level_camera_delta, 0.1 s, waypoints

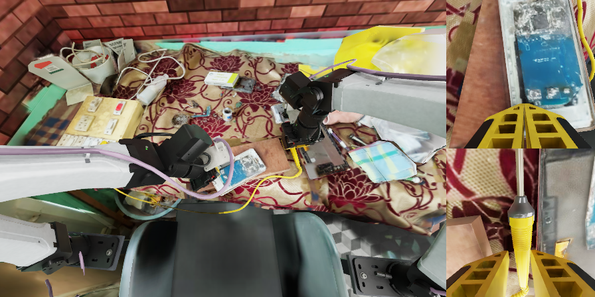R 203 520 267, 0 100 -1, 99 0 13, 22. L -43 508 180, 50 84 21, 39 0 -92, 0. Camera 547, -3 89 44, 100 4 0

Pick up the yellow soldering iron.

R499511498501500501499 L497503499500500502500
